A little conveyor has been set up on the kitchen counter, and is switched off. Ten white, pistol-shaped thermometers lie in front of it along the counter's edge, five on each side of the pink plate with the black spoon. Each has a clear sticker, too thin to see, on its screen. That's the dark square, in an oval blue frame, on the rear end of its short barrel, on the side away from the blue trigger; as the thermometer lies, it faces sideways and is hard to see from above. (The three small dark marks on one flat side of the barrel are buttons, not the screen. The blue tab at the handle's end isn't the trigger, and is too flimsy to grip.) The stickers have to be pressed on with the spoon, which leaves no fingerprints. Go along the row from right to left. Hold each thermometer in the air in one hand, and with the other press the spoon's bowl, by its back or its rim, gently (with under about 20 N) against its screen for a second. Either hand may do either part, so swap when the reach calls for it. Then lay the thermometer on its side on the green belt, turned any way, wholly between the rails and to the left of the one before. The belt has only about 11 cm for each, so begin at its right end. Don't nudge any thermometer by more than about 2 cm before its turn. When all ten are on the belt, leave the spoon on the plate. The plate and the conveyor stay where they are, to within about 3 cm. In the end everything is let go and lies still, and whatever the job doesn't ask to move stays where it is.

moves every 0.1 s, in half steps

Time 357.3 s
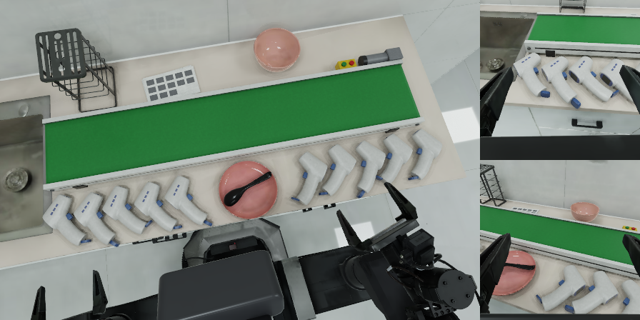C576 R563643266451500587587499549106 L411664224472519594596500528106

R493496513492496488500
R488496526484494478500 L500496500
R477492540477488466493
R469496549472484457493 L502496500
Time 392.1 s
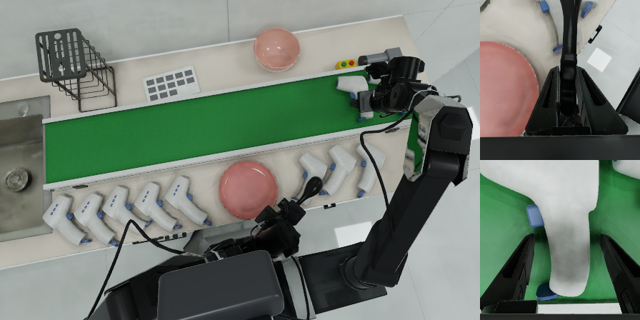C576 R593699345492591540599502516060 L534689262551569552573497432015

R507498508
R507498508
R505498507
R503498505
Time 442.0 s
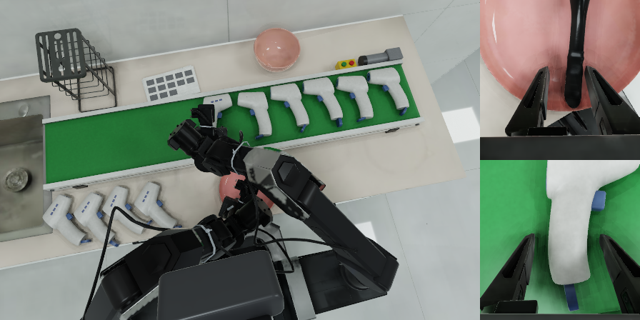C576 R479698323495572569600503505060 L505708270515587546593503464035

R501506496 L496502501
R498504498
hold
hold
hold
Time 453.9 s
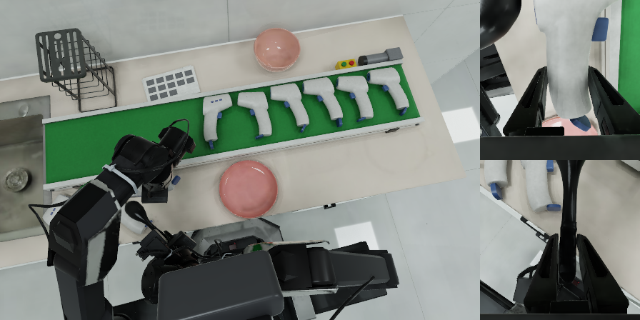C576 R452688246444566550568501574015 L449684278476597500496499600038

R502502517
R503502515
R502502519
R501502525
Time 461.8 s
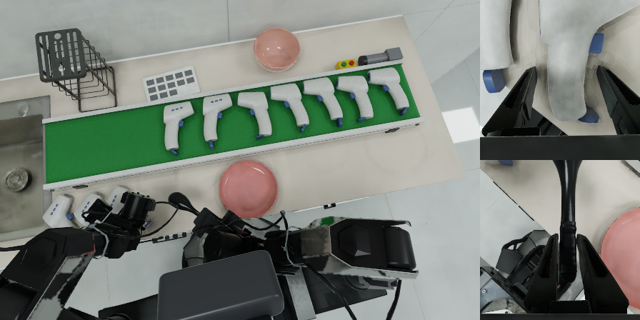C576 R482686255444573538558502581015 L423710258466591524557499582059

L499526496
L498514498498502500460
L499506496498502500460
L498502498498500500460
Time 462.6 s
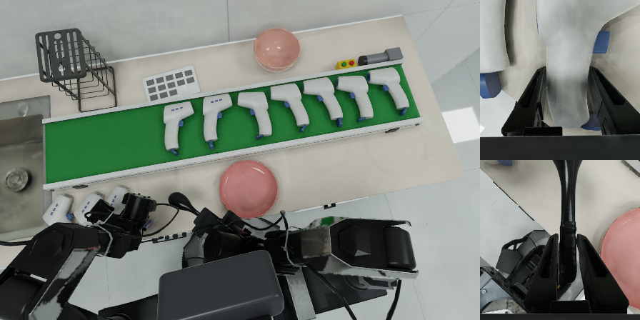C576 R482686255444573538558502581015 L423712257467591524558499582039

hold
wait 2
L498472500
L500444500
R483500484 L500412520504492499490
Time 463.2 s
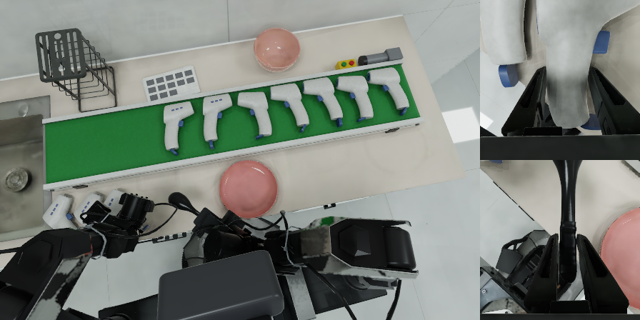C576 R481686255444573538558502581015 L422707255466592518557504582039

R466502466500502500490 L503394544509486496490
R440504448500504500490 L515410571508462491490
R423508440 L528434590507438485490
R403510446502504500490 L544452589505432485490
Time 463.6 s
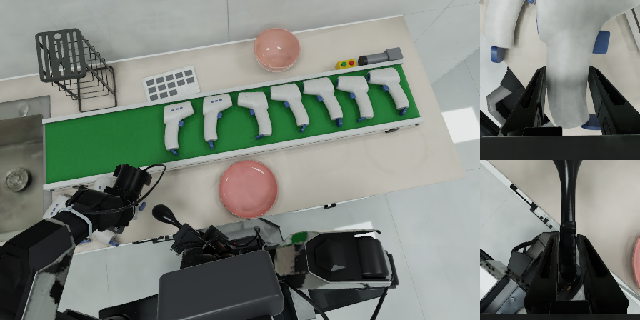C576 R470686245445574539560503580015 L425692266467594509526500596039

R395510455 L551456576503430484490
R401508475502504498490 L559460558503440486490
R410504491500506500490 L560464546505448487490
R438502513 L551476529504464491490
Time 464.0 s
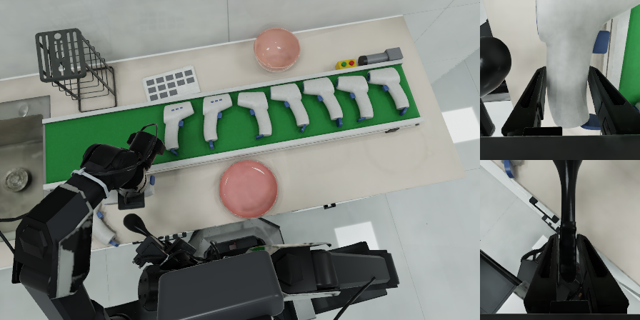C576 R452687240446574540562503578015 L435686274474597496483499599039

R462500526 L539482521504474493490
R484500525 L522490511503488497490
R495500515 L510494508
R501500504 L505496505
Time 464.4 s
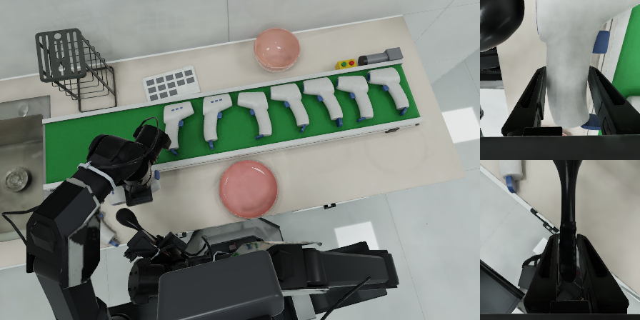C576 R448687243446573541563503578015 L439685276477597494474500597039

L505496505
L505496505
L505496505
L503496505
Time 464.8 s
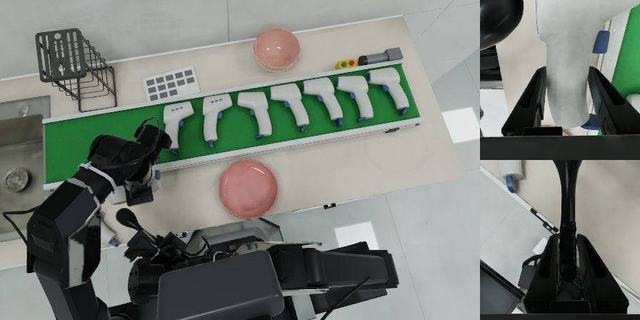C576 R448687243446573541563503578015 L439684276477597494475500597039

L501498504
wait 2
R504488509
R511476517
R508476522
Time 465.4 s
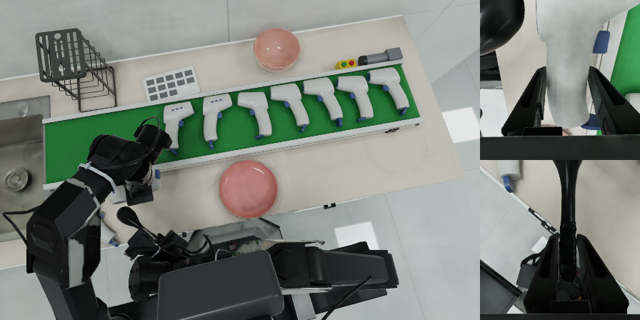C576 R449685245446574541563503578015 L439684276477597495475499597039

R500484518
R499498514
R499502514
R496502520
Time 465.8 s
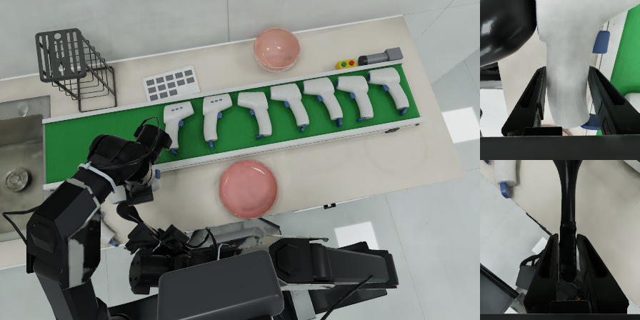C576 R450684248446574541562503578015 L439684277477597495475499597039

R493500525
R495498522
R497498516 L501500496
R497498512 L501500494
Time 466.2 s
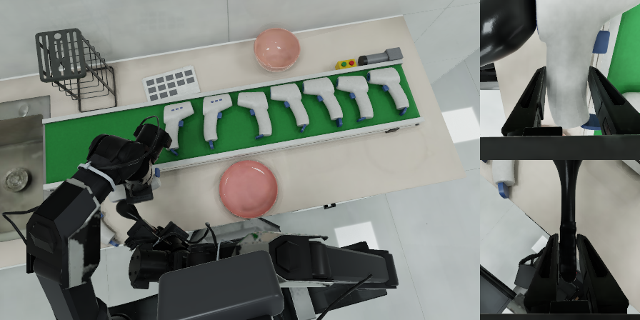C576 R449684249446574540561502579015 L439684277476597497475497597039

R497498512 L501500494
R497498512 L501500494
R497498512 L501500496
R497498512
R497498512
R498496510
R498496510 L501500496
R498496510
R498496510
R498496510
R498496510
R504496493 L501500496
R509496477
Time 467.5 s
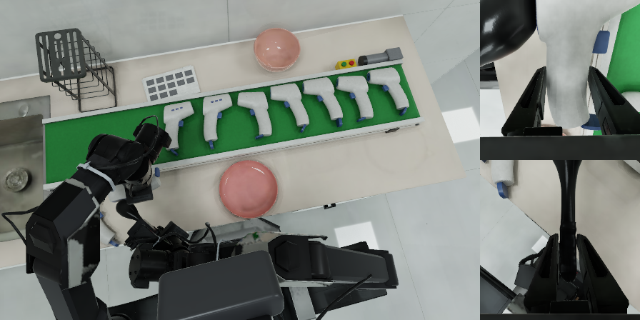C576 R449685249446574540562503579015 L439684277477597497475497597039

R513498466
R515496460
R529498471502496498490 L491504521503518503490
R540504484501492496490 L489506534505536505490
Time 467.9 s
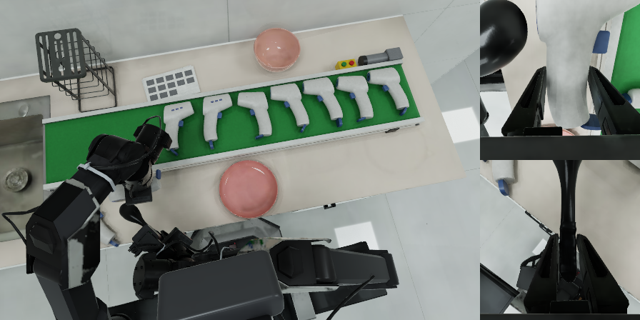C576 R451684246446573543564503576015 L439684277477597496480500598039

R560508497501488496490 L483506552507554508490
R573508503500486498490 L478508563507566508490
R576510506501488496490 L477508569509568508490
R571510505499488496490 L475508566510568508490
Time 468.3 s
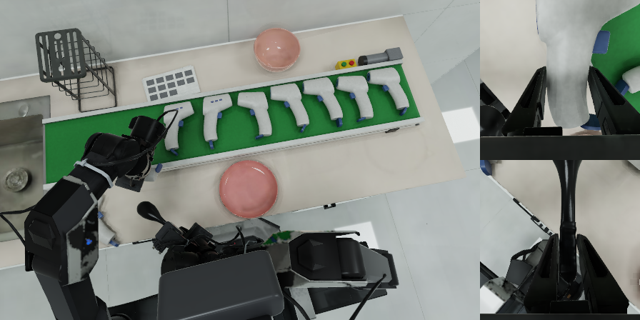C576 R464686249444572540559501581015 L436685288474596512534497594039

R551508499498490498490 L476508564509570508490
R542508497498492498490 L474504564509568508490
R522506491498492498490 L474504566509568508490
R513504488498494498490 L476504564509568508490
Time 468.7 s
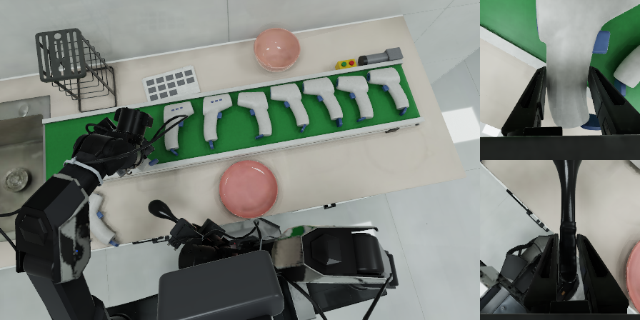C576 R470686251443572539557501582015 L432687300480594527577498563039

R505504487 L474506566509568508490
R505504485 L474508566509566508490
R505504485 L477530559509556506490
R505504485 L483548552509546506490
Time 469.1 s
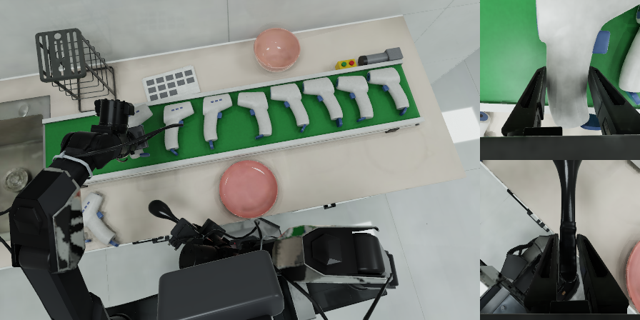C576 R470687250443572538557501582015 L429690311492592538598500521039

R504502489 L489554530505524505490
R502502492 L493552513
R499500494 L499536506
R501500496 L499520506
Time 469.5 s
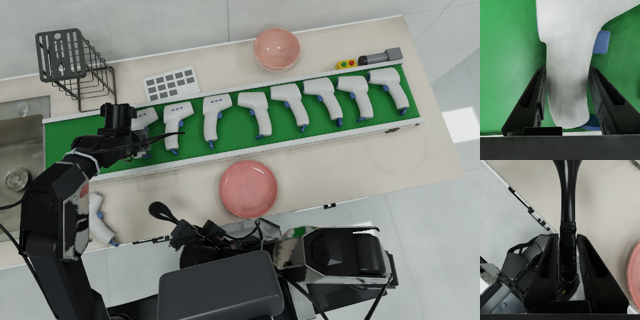C576 R470687250443573538556501583015 L428700313493592538599501515039

L498508508504500501522
L496502507502500500522
L496498507502500500519
L497498505
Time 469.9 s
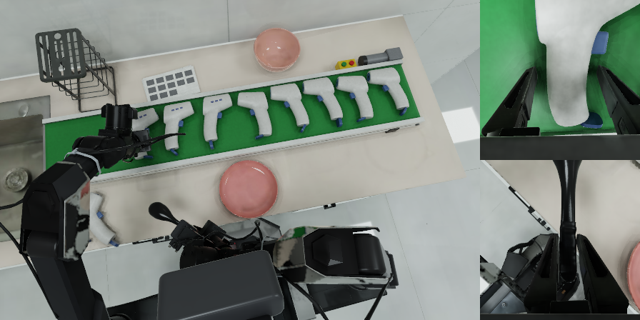C576 R470687249443573538556501583015 L428700313493592538599501515060

L497498505
L497500505
L497500505
L497500503
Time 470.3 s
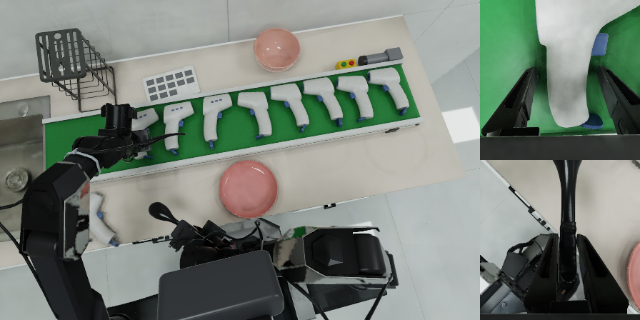C576 R470687249443573538556501583015 L428700313493592539599501515060

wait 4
L500476500
L500452500
L485442464502488498500
L470444430504476499500
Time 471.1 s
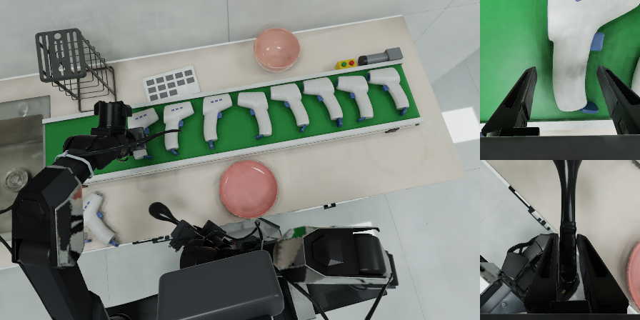C576 R470687249443573538556501583015 L427694312493592539598500518060

L455470388500468500500
L448496370498464500500
L447510358496464501496
L445510357496464501500
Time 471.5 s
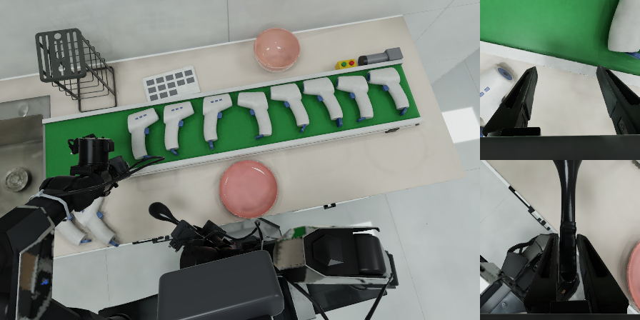C576 R470687249443573538556501583015 L416691287482591536590500544058

L446506360498462500495
L446506360498462500500
L452508373498466500500
L457508386498468500500
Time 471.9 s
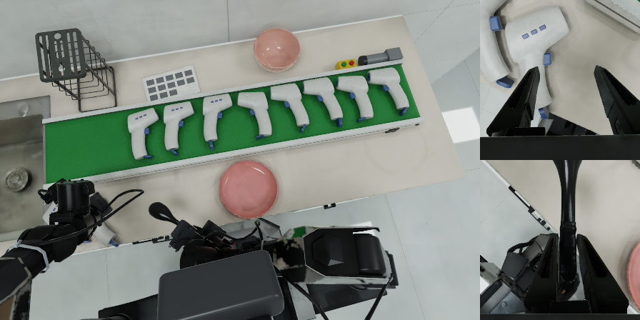C576 R470687249443573538556501583015 L406692262474592530576500565055

L467506415500476500500
L477504436500484502500
L489502467500492500500
L497500485
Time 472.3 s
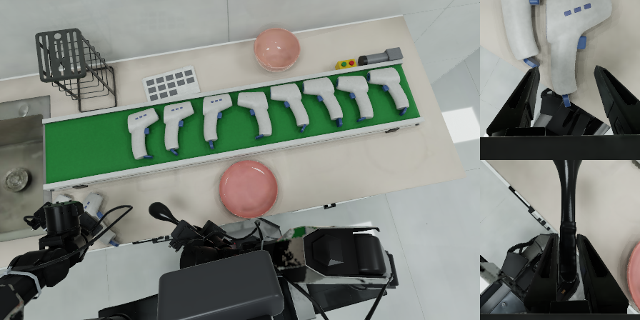C576 R470687249443573538556501583015 L402692252471591528569500572055

hold
hold
hold
L500528498
L500556500
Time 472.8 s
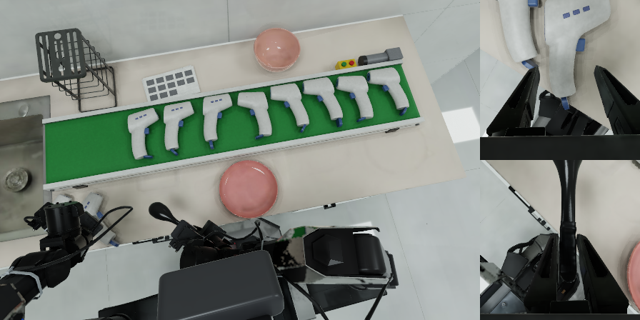C576 R470687249443573538556501583015 L402694253471591529569499572055

L501576494
L500582492
L500570492
L502558490
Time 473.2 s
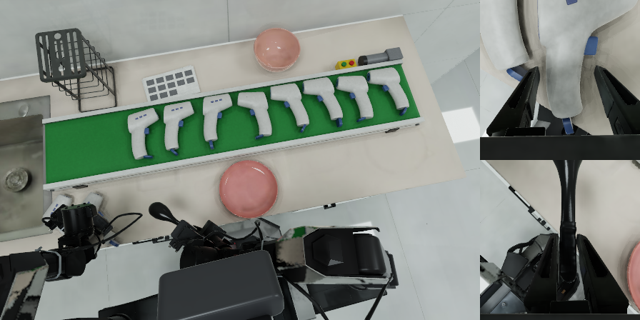C576 R470687249443573538556501583015 L402708253471591529569499573055

L501538494
L501526496
L501512496498500500460
L500504498498500500460
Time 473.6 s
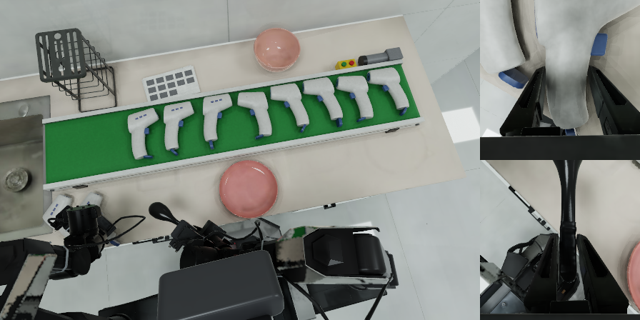C576 R470687249443573538556501583015 L402712252471591528569500573040

L500502498500500500460
L502502500500500500462
L502502498500500500462
L500502498498500500462
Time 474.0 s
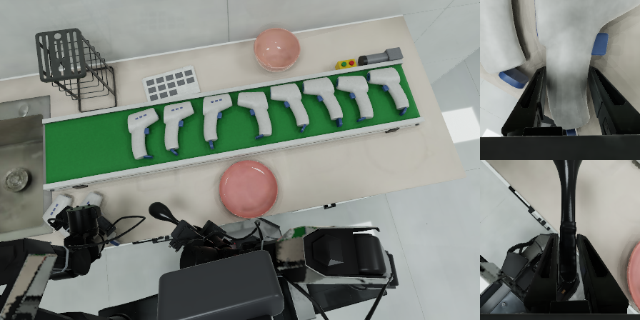C576 R470687249443573538556501583015 L402712252470591528569500573039

hold
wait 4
L500474498
L500444498
L506408511504492501490
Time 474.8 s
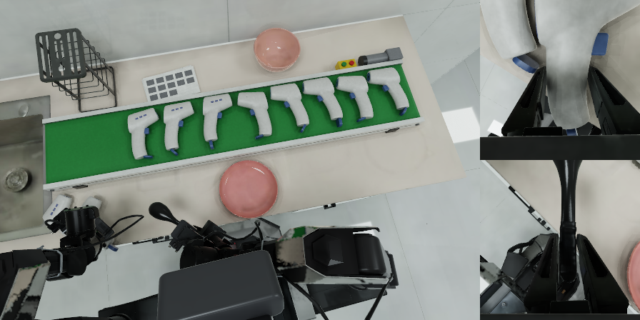C576 R470687249443573538556501583015 L403707249471593522568504574039

L511382533510486500490
L533402554511466496490
L549432568510444494490
R472502486 L566462574504438493490
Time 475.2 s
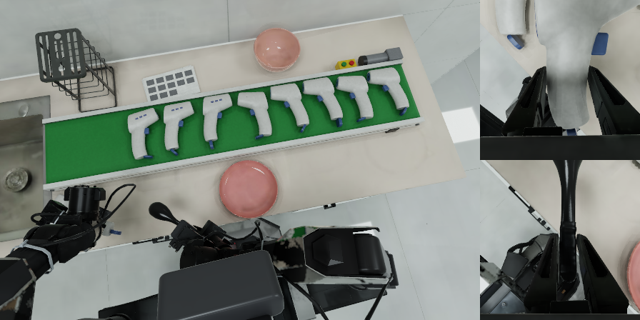C576 R470687249443573538556501583015 L408692255468593517545499589039

R443504469 L570470574504436493490
R406504453500498500490 L572472575504436491490
R386506449 L572472575502434490490
R394504477500498500490 L565476569502440490490
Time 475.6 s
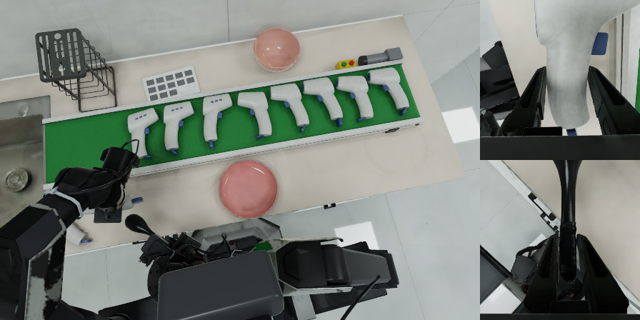C576 R454687241443574536554501584015 L422687268469595498490499600039

R411506505 L558480564504446493490
R447504529 L543484546505462495490
R471500541 L533486536505476495490
R490500527 L516490520505488497490
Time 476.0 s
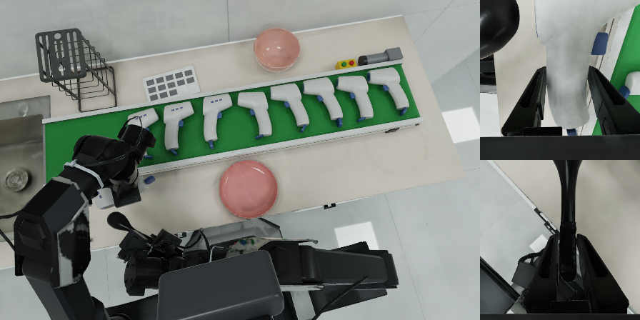C576 R445688244443574536554501584015 L430686275474596491465500594039

R495498513 L505492513
R497498503 L501494506
L501494506
L501494506
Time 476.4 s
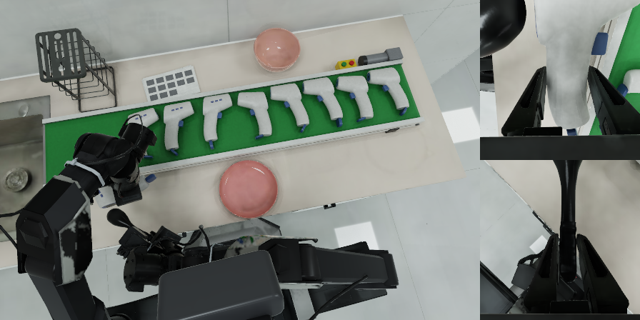C576 R444687246443574536554501584015 L430685276474596491465499594039

L501496506
L501496504
L502496502
hold
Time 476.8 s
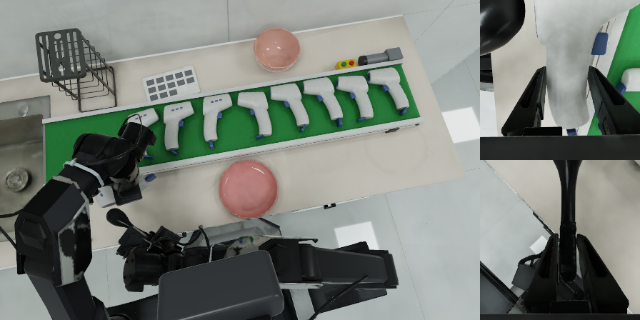C576 R444687246443573536554501584015 L431685276474596492465499594039

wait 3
R503494505
R508486510
R505488513
R500490518
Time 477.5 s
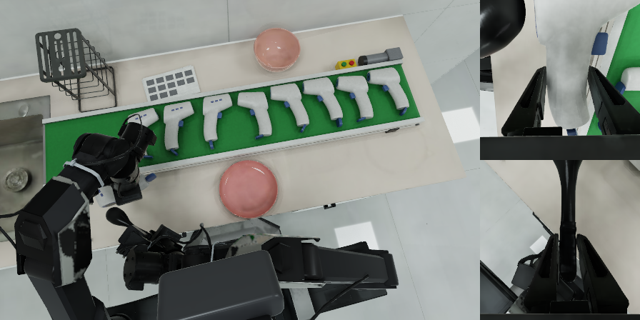C576 R444686247442574536554501584015 L431685276474596492465498594039

R498498518
R497500516
R494500519
R493502525
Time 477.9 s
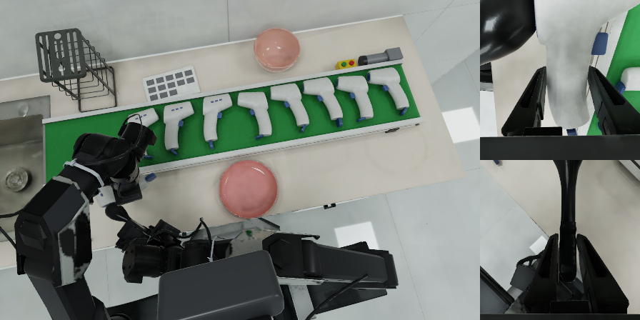C576 R444685249443574536553501585015 L431685277474596493465498594039

R493500521
R497502514
R500502510 L501502496
R500500510 L501502496
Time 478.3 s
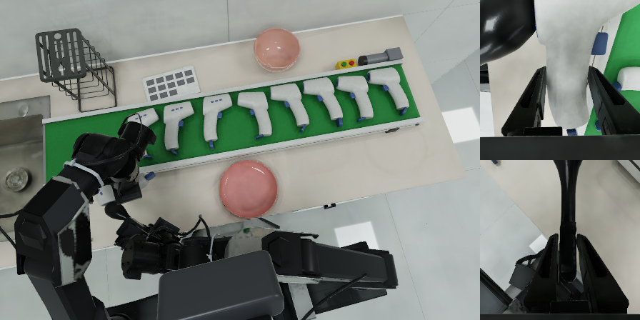C576 R443685250443574535553501585015 L430685277474596493465497594039

R500500510 L501500496
R500500510
R500500510
R500500510
R500500508
R498500508
R499498506
R499498506
R499498506
R499496506
R506498491
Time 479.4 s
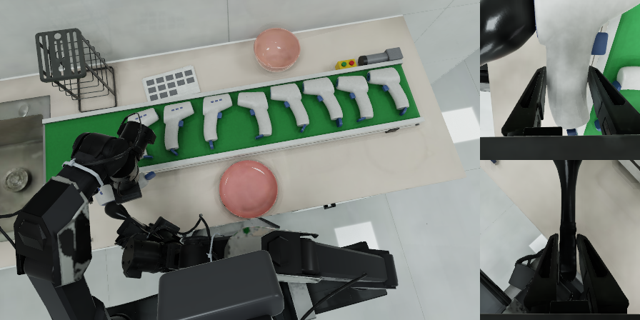C576 R443686250443574535553501585015 L430684277474596494465497594039

R514498474
R520498465
R521496460 L495500503
R525500469500490498490 L484502519503518503490
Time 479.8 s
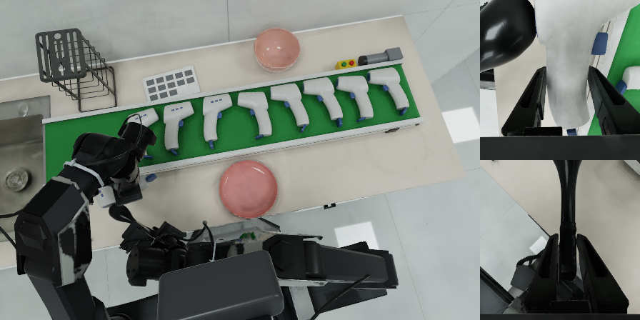C576 R446686248443573537555501583015 L431684276475596492468499595039

R528506475500480498490 L475504531503536505490
R528508484498478498490 L462504543505554505490
R525506489498482498490 L455504550507566506490
R516502491500490498490 L450502553509568506490
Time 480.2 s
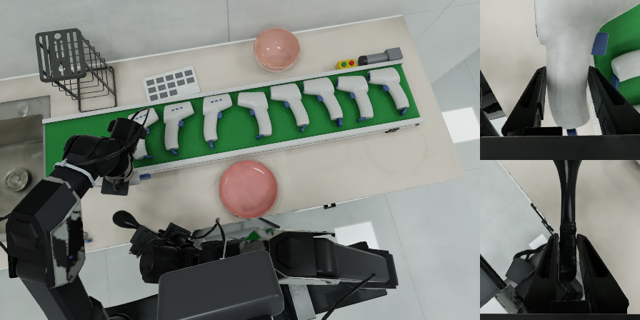C576 R450687247439573531546500589015 L424686284472596505511498599039

R509500488 L450500553509568508490
R505500485 L450502553509568508490
R503500484 L450502553507568508490
R503502484 L450502551507568506490
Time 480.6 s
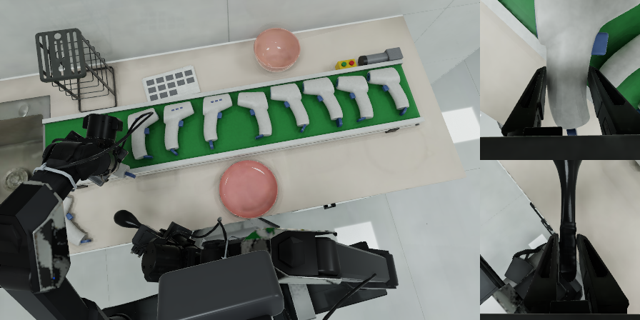C576 R450687247439573531546500589015 L417687293474595520555498583039

R503500484 L450500553509568506490
R504500489 L446498552509568506490
R502500490 L447498554507566506490
R501500494 L445502556507566508490
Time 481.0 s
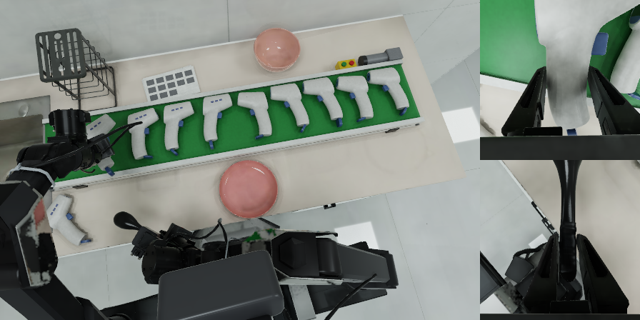C576 R451687246439573531545500589015 L408688301486594532590498544039

R501502496 L447504558509568508490
L454524551509558506490
L460542545507548504490
L478548528505526503490
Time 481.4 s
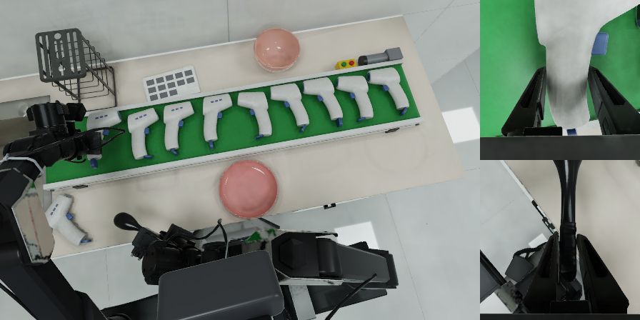C576 R451687246439573530544500590015 L401694311501592538600500498039

L486546515
L498528508
L501520506
L499508506502500500522
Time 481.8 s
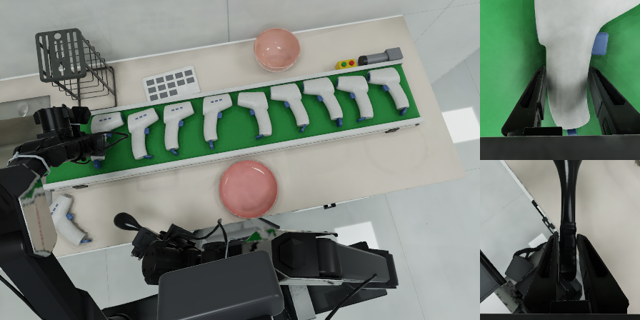C576 R451687246439573530544500590015 L400700311501592539600500497040

L497500505502500500522
L497498505504500501518
L497498505
L497498505
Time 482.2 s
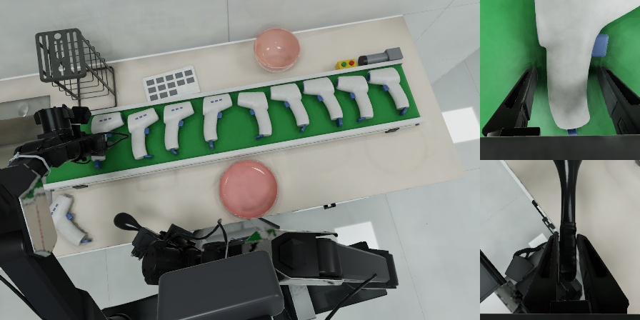C576 R451687245439573530544500590015 L400700312501592539600501497059

L497498503
L497498503
L497498503
hold
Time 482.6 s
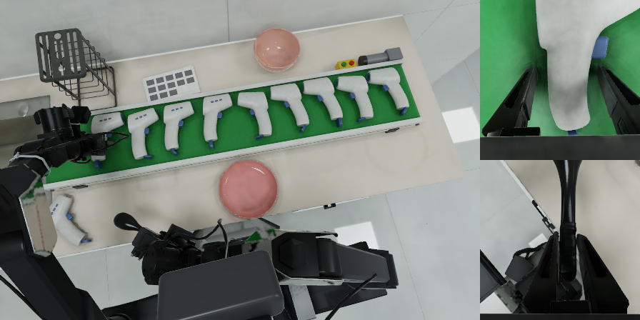C576 R451687245439573530544500590015 L400700312501592540600501497059

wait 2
L500476500
L500454500
L489442467502484500500
L475444433502468500500
